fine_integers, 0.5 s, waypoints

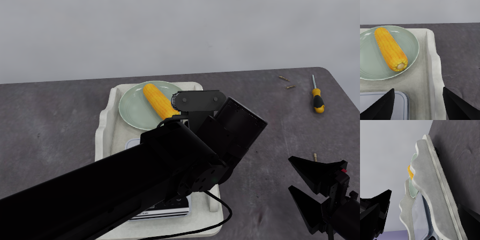R 273 -209 201, 87 42 -26, -16 -26 -95, 88. L 396 -39 222, 86 1 -52, 1 -100 0, 50. Camera 67 12 605, 66 -4 -75, -6 -100 0
27336,-20883,20115,-17162,8853,-8905,8773,39601,-3938,22215,-27348,-119,-15399,5037

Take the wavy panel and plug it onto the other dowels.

done
